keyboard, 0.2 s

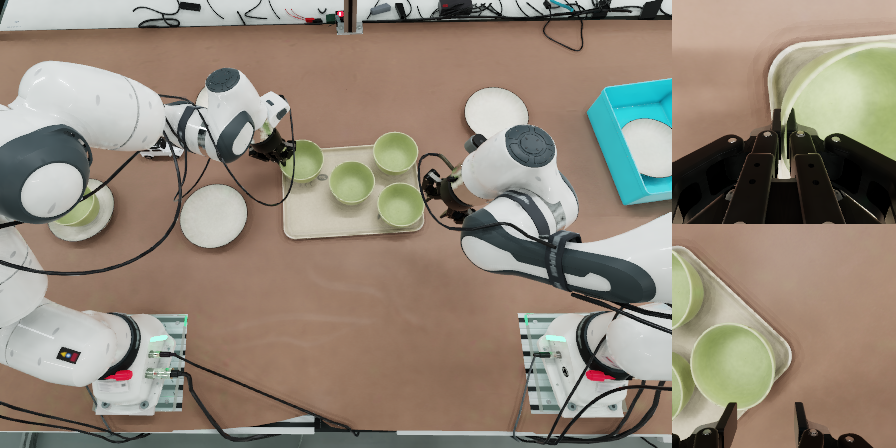R 205 845 326, -14 98 14, 69 20 -70, 46. L -172 987 516, 18 98 0, 98 -18 0, 6. Camera 1038, -2 95 32, 100 2 0

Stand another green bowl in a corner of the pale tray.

R> x1 L> a1 w1 z39
